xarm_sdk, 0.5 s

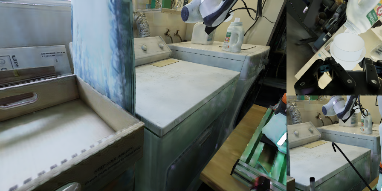R 468 -418 317, -20 -98 5, 72 -18 -67, 56. Camera 55 628 258, 67 -59 -46, -66 -75 0
arm.set_servo_cartesian([468.1, -417.6, 317.4, -85.8, 48.0, 171.6])
arm.set_gripper_position(536)

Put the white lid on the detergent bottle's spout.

arm.set_servo_cartesian([466.9, -477.9, 368.7, -20.4, 66.1, 226.5])
arm.set_gripper_position(147)
